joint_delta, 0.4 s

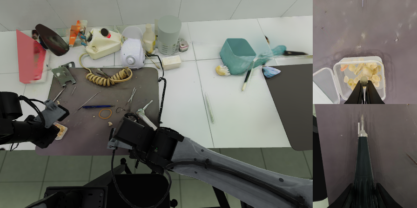R joints 66 128 95 -33 -7 -16, 191 141 32, 5 41 -91, 99 -12 0, 25. L joints 22 84 43 -41 -4 53, 232 443 40, 12 11 -99, -50 -85 -16, 6. Camera 177 66 534, 31 -2 -95, -1 -100 1

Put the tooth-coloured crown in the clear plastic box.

R504504483510503509475 L505513501507503505495
